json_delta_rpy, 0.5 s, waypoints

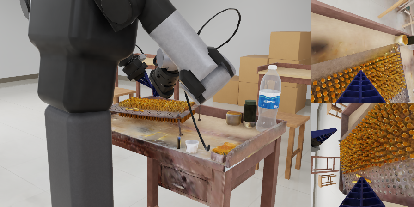R 364 107 140, 39 72 -58, 10 -66 -75, 0. L 486 266 140, 57 -40 -71, 9 -83 54, 0. Camera -531 -852 419, 66 71 -23, 73 -68 0

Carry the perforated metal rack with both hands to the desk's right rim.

{"right": {"position": {"x": 144.6, "y": -118.4, "z": -23.6}, "rotation": {"roll": 7.5, "pitch": -6.6, "yaw": -3.3}}, "left": {"position": {"x": -95.8, "y": 118.1, "z": -31.1}, "rotation": {"roll": -11.3, "pitch": -6.8, "yaw": 15.4}}}
